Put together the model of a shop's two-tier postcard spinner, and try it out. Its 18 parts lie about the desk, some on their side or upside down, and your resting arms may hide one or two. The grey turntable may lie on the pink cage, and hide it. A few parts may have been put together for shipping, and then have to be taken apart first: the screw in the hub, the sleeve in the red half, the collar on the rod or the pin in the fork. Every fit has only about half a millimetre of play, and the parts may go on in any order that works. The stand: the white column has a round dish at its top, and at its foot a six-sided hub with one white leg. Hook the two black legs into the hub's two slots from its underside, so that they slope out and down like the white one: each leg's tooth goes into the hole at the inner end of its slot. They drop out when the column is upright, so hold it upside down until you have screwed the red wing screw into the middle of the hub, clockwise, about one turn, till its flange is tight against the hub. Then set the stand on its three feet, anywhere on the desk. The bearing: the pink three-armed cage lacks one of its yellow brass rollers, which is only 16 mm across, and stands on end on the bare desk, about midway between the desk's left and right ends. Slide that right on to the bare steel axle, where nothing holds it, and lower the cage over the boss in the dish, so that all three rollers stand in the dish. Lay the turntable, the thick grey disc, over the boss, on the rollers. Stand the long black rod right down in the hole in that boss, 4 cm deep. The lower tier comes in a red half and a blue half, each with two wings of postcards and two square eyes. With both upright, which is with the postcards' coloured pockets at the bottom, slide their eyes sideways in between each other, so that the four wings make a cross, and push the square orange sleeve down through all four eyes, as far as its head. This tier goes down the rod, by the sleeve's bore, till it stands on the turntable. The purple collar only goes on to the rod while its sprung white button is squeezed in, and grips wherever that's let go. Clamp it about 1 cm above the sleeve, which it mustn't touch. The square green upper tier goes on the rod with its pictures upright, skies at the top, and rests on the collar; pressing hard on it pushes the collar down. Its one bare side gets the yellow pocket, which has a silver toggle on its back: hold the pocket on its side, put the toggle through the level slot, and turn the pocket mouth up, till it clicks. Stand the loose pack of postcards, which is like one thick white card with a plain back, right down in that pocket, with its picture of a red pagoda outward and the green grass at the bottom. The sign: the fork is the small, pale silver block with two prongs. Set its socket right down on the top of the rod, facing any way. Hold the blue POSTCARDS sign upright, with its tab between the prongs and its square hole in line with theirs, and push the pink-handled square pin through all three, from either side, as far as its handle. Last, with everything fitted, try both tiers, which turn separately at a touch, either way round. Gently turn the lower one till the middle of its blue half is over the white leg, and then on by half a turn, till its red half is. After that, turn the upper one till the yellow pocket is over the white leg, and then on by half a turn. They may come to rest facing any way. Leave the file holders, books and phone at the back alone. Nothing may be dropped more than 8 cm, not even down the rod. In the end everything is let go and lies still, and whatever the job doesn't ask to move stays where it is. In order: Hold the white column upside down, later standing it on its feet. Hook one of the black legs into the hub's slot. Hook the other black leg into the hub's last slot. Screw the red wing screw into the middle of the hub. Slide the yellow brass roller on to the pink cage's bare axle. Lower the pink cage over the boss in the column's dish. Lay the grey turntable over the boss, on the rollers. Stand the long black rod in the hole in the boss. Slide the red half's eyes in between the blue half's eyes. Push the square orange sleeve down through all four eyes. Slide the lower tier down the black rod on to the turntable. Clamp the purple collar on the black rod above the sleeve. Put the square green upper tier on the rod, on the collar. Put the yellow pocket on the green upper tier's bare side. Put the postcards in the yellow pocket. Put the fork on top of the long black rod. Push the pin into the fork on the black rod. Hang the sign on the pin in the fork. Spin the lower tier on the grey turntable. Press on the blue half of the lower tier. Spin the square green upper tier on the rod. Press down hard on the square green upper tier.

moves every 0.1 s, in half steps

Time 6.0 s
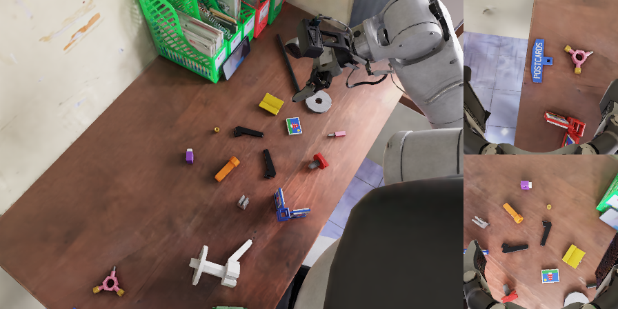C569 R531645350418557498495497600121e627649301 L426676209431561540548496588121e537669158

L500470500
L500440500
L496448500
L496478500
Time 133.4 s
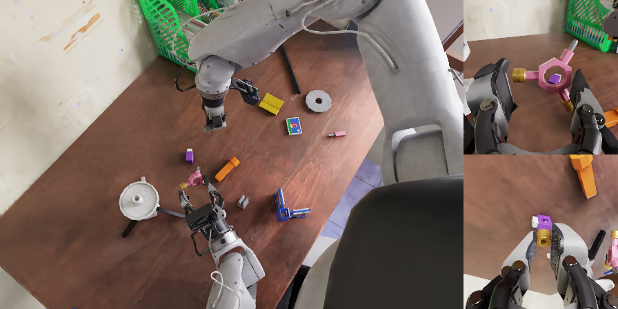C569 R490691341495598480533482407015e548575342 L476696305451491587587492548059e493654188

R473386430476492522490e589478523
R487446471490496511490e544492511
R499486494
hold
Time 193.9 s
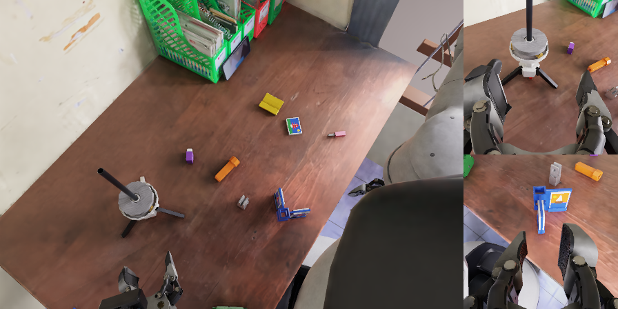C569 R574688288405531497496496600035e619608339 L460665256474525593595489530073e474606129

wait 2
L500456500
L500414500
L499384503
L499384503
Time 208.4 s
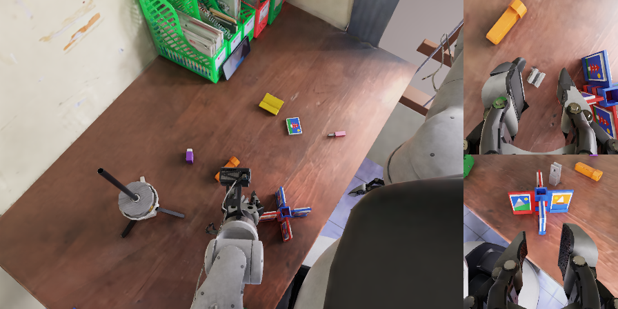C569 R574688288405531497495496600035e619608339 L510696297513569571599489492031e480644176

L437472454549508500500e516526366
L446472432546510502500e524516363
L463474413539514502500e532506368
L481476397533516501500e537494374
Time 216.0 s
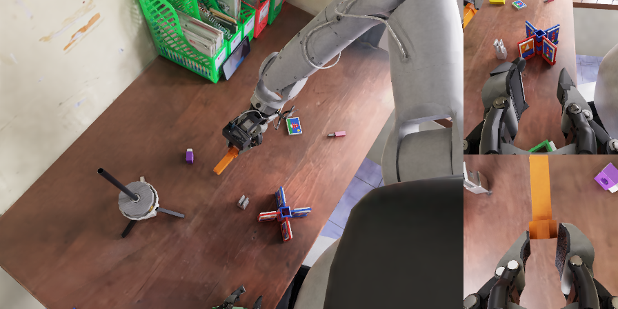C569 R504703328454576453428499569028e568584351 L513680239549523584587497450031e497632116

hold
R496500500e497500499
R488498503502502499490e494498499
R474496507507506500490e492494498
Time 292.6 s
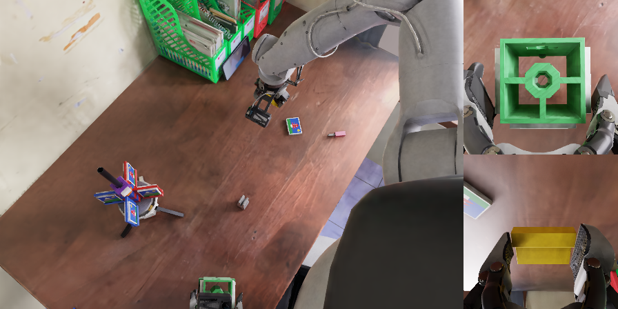C569 R533713375506599511416499554066e575588352 L492704242494561579599514497103e510642117

L473450643521510527490e449560590
L490462598515510517490e462536564
L497482544507504507490e481514530
L499496510
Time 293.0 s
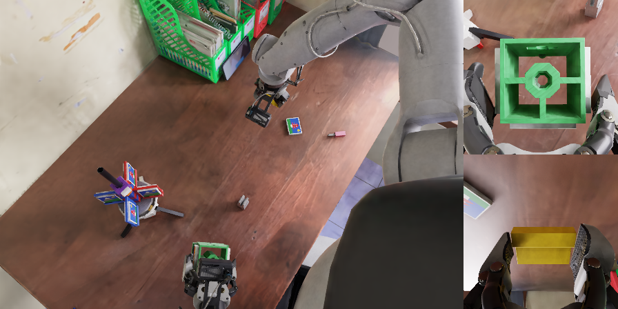C569 R533713375506599511416499554066e575588352 L489698258492554584597524494103e503649128

hold
hold
hold
R498500497e497502499
R492504486496504500490e494506501
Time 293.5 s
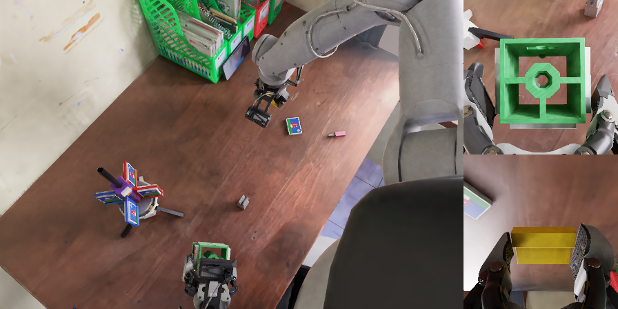C569 R533713374506599510416500555066e575588352 L489698258492554584597524494103e503649128

R482508471491508501490e489512502
R476514456487512498490e485518502
R470518439483516499490e482524504
R465520423477518500490e482528504
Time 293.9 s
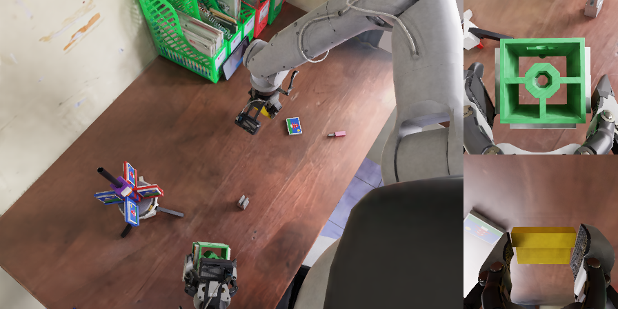C569 R527715364506600499422506563066e572591353 L489698258492554584597524494103e503649128

R463520410471520499490e482532504
R462516399468522498490e483538503
R460512389466524498490e485540502
R458506382462524495490e487544501
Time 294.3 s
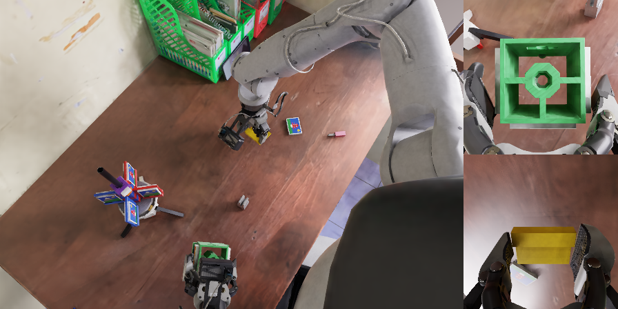C569 R518717342505596474434523572066e569598353 L489698259492554584597524494103e503649128

R459498380457524496490e488546500
R458488378456526497490e493546500
R461478383455526495490e497546499
R461468390453524496490e501546497
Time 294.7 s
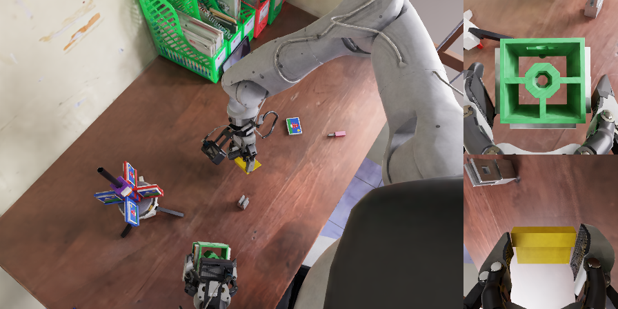C569 R509712318500583444449548571066e568607353 L489698259492554584597524494102e503649128

R462462404453522496490e502544496
R463456417456522497490e505542497
R465454432460520496490e509538495
R469456446464518499490e509532495
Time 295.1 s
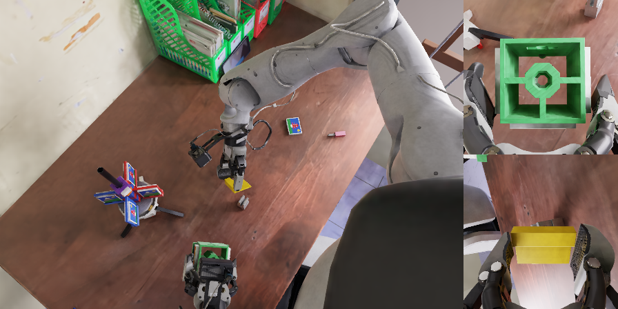C569 R500702301491562422460570560065e569615352 L489698259492554584597524494102e503649128

R473460460468516501490e510528496
R480466475474512500490e510522496
R486474485481508500490e507516496
R490486492490506499490e503510498
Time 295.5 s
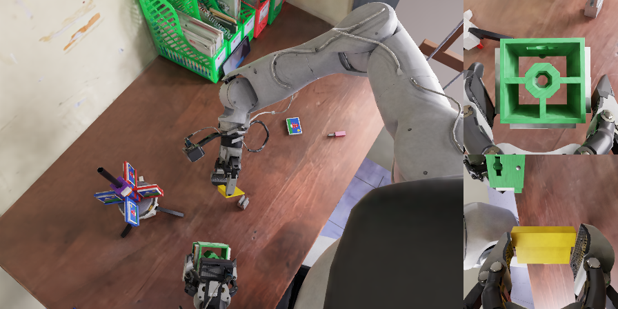C569 R496695296485548414464579550065e570618352 L489698259492554584597524494102e503649128

R498496497e502504499
hold
hold
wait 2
R493498481492502502490e494506499
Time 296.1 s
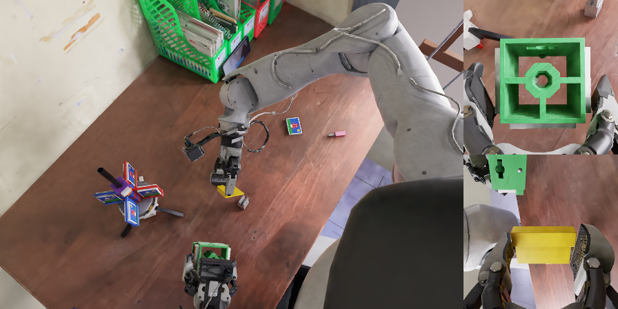C569 R496694296483547413465580550065e570619352 L489698259492554584597524494102e503649128

R471488438475512501490e484520493
R452478396460522499490e471538487
R448474377450526495490e468548482
R455476389454524493490e471548480
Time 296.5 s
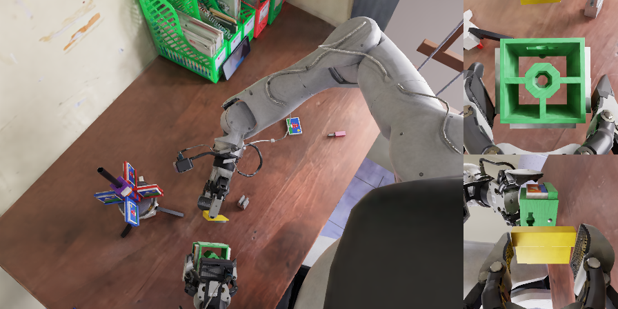C569 R486689278468521408473591531065e566625349 L489698259492554584597524494102e503649128

R474486427468516494490e481536484
R491494466486506497490e493516493
R499500491
hold
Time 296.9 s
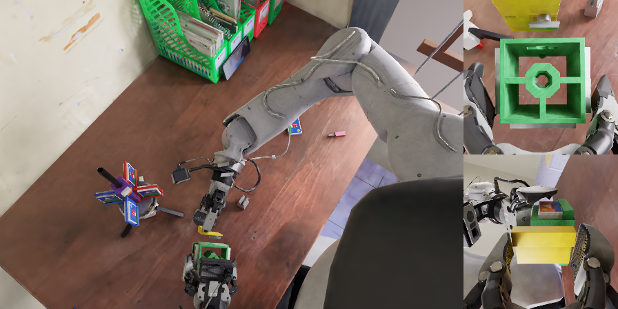C569 R484688271464513408476594523065e564629348 L489698259492554584597524494102e503649128

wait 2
R501500494 L502500499
R502500492 L504500495
R504500488 L506500494
R504500491 L507502493
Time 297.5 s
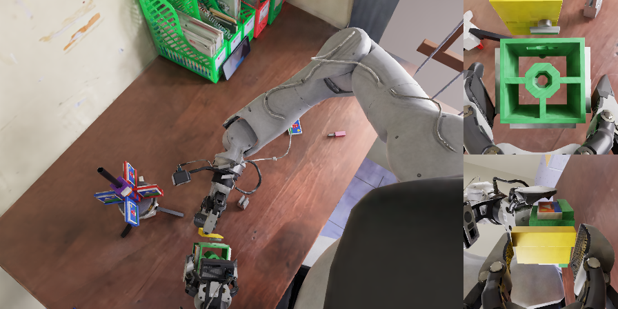C569 R484688270464513408476594523065e564629348 L490697258491553584597524494102e504649127

R504500491 L507502493
R505500492 L507502493
R503500493 L504502495
R503500493e511510498 L504502495
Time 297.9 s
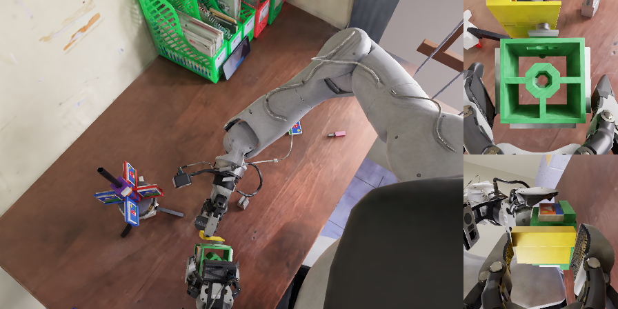C569 R484688268464513408476594523065e565630348 L491697258491554584597524494102e504649127

R503500493501498502490e512510497 L506502494
R506500491 L507502493
R505502492 L507502493
R505500492 L505502492
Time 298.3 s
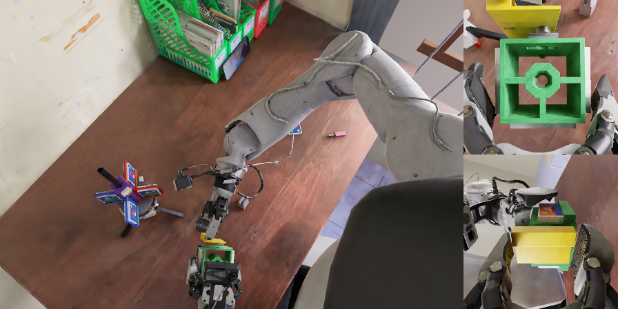C569 R485688267465513407475594523065e566631347 L492697257491553584597524494102e504649126

R505500492 L505502492
R505500492 L506502494
R502500496 L504502495
L502502496
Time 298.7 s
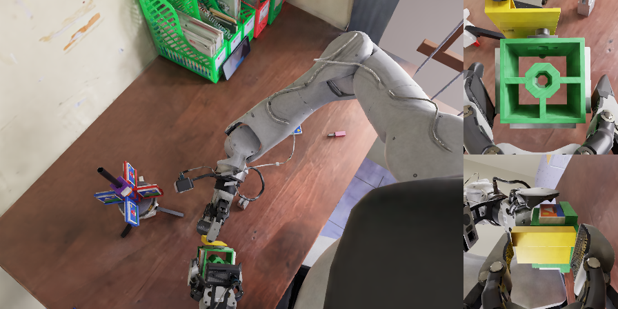C569 R486688266465513407475594523065e566631347 L493697256492554584597524494102e505648125

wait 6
R499502498502500499490
hold
R498500497
R498500492
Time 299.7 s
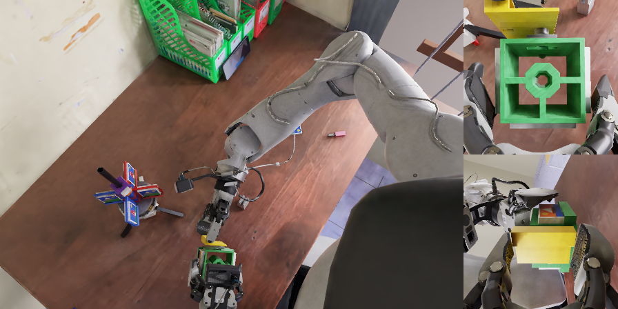C569 R486688265465514407475594523065e566631347 L493698256492554584597524494102e505648125

R496502490
R499502491
R499502491
R499502491
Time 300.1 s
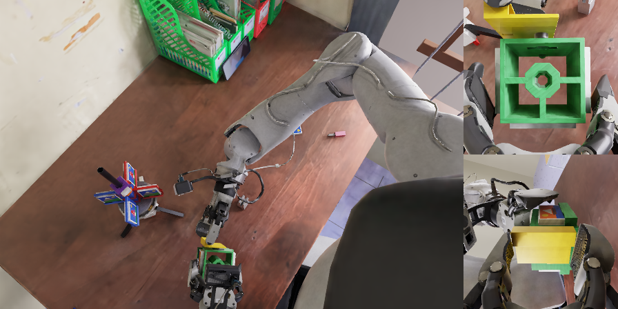C569 R485689264465514407475594524065e565632347 L493698256491554584597524495102e505648125

R500502488
R499502491
R499502491
R498502489
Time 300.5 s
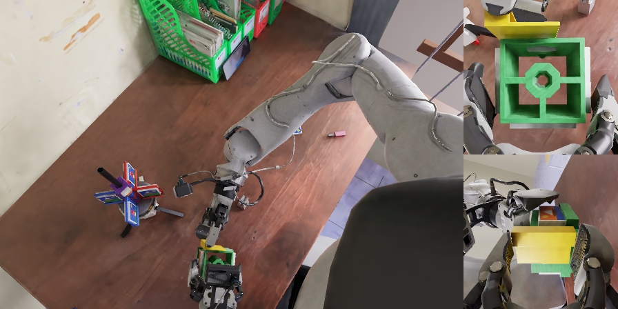C569 R485689263465514407475594523065e565632347 L492698256491554584597524495102e505648125

R498502489e504512495
R499502491e507512496
R499500494
R500500500
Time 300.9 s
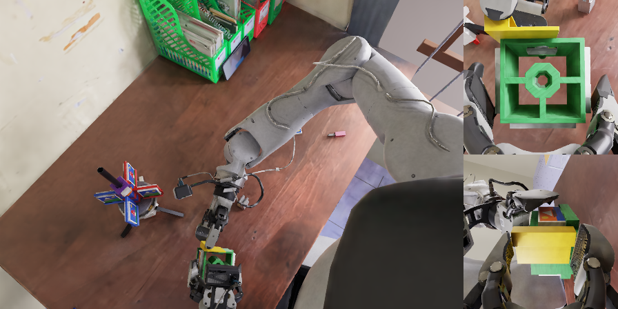C569 R485689262465514408475594524065e566633346 L492698255491554584597524495102e505648125

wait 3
R498500497
R500500496
R498504497498504485490
R497508499496506470490
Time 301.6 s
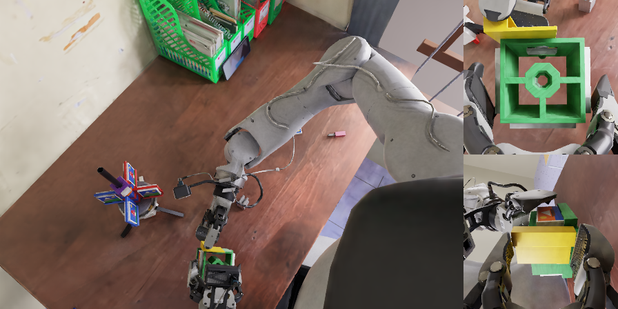C569 R485690262464516408483596523065e566633346 L492698255491554584597524495102e505648125

R499508498496506467490 L504498502
R500508500496506467490 L504496502
R502508499496506467490 L504496502
R502508499496506467490 L504496502
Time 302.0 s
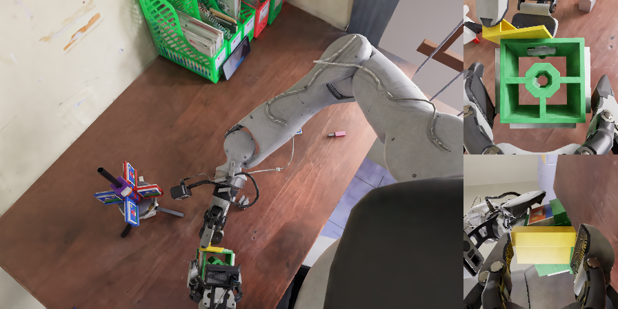C569 R485693263464522409509598520065e566632347 L492698255491554583597524495102e505648125

R502506499496506467490 L504496502
R502506499497506464490 L504496502
R504506500498506466490 L504496502
R504506500496506467490 L504496502
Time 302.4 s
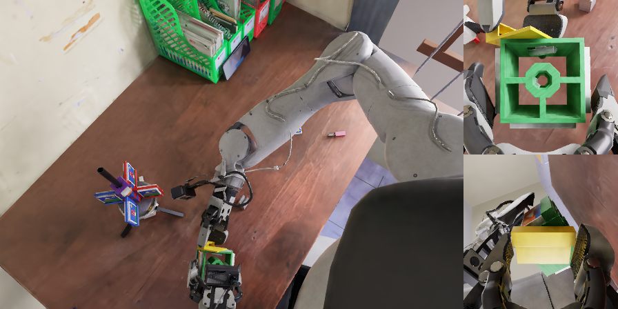C569 R485695263466529411535592516065e566631347 L492698255491554584597524495102e505648125

R500500500500500500490 L504496502
R500500500500500500490 L504498502
R500502500499502491490
hold
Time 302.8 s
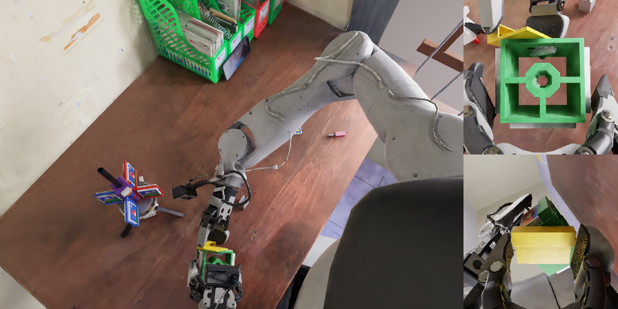C569 R485695263466529411537591516065e566631347 L492698255491554584597524495102e505648125

hold
hold
R502502499496502493490
R503506501492502486490
R503508501493504476490
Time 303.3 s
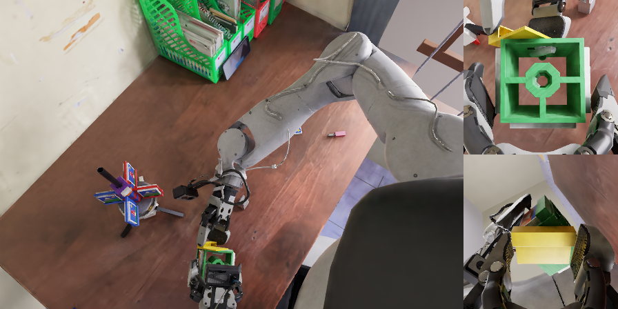C569 R486696263467528410544589512065e565631347 L492698256491554584597524495102e505648125

R504510500496506470490
R504508500497506469490
R504506500497504469490
R504506500496504467490
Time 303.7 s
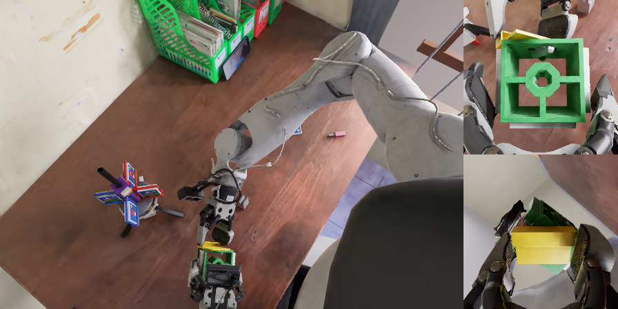C569 R487698264471533410565576507065e565631347 L493698256491554584597524494102e505648125

R504504500497504469490
R502502499498502482490
R502502499498504482490
R504504500498506473490
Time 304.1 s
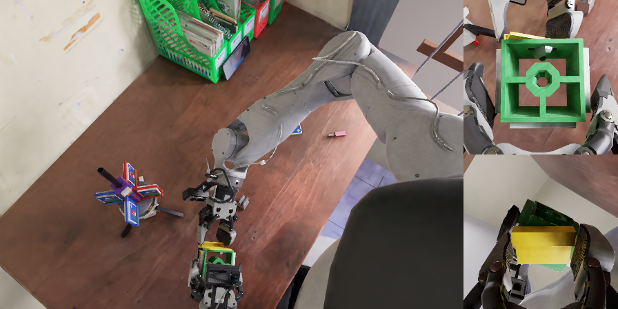C569 R488699264474536411578563503065e564631347 L493698256491554584597524494102e505648125

R503502501498502482490
R503502501498502482490
R504502500498504473490
R502502499500504481490
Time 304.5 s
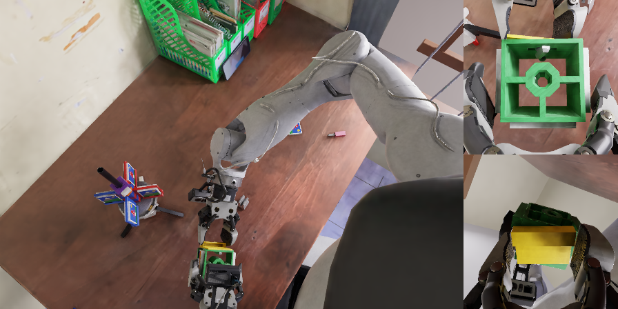C569 R489700264478539411587549500065e563631347 L493698256491554584597524494102e505648125

R502502499500504481490
R506502499499504475490
R504500500498502482490
R503500498497502480490
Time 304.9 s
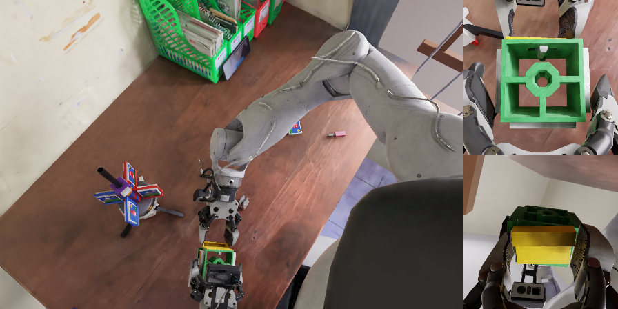C569 R491701264482541411593535497065e563631347 L493698256491554584597524494102e505648125

R504500500498504473490
R502500499498502482490
hold
hold
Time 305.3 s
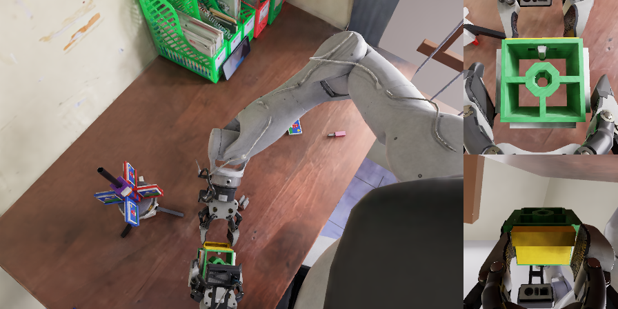C569 R491701264485542411597526496065e562631347 L493698256491554584597524494102e505648125

hold
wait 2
R499498498500500500518
R500498500500500500518
R500498500500500500515
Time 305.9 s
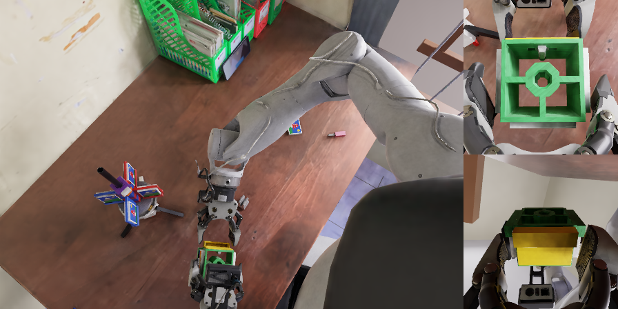C569 R491701263485542410597526496080e562631347 L493697256492553584597524494102e505648125

hold
hold
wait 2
R502496511
R502492518
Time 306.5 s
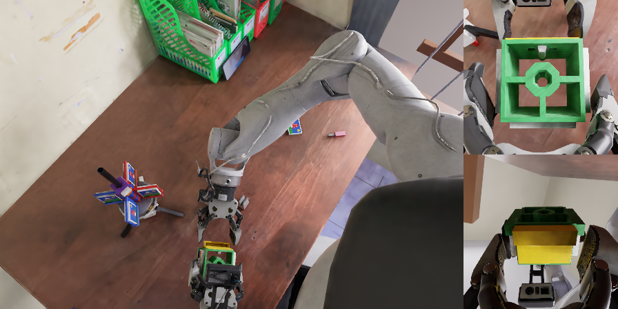C569 R491700264485542410597526496081e562630347 L493697256492553584597524494102e505648125

R504492521
R503492520
R502492518
R502492515
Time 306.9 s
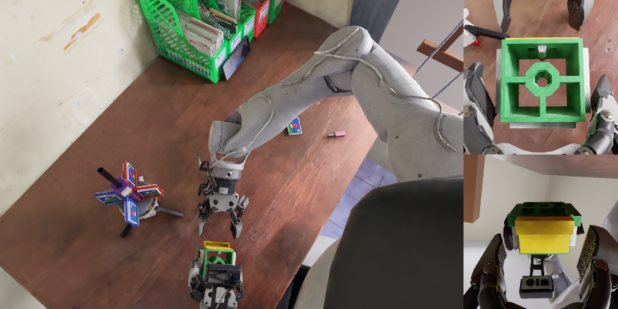C569 R492699268485542410597525496081e564629348 L493697256492553584597524494102e505648125

R502494511
R502494511
R502494511
R500494512
